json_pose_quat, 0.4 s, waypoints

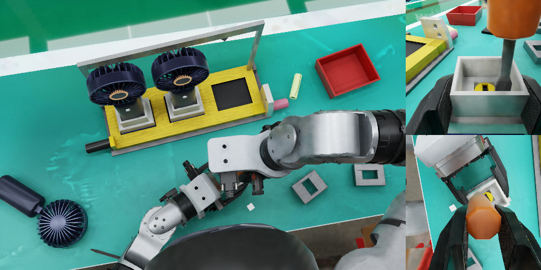R 183 -62 122, 0 35 -94, 99 -11 -3, 22. L 197 -67 40, 43 -89 -17, -90 -43 -3, 49. Camera 98 16 731, 24 -4 -97, -17 -99 0
{"right": {"position": [0.183, -0.062, 0.122], "rotation": [0.131, -0.734, -0.655, -0.120], "gripper": 0.022}, "left": {"position": [0.197, -0.067, 0.040], "rotation": [0.333, 0.643, -0.417, 0.550], "gripper": 0.049}}

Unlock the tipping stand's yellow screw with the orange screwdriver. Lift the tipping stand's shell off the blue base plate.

{"right": {"position": [0.195, -0.062, 0.124], "rotation": [0.147, -0.546, -0.819, -0.103], "gripper": 0.000}, "left": {"position": [0.195, -0.067, 0.038], "rotation": [0.441, 0.554, -0.531, 0.465], "gripper": 0.008}}
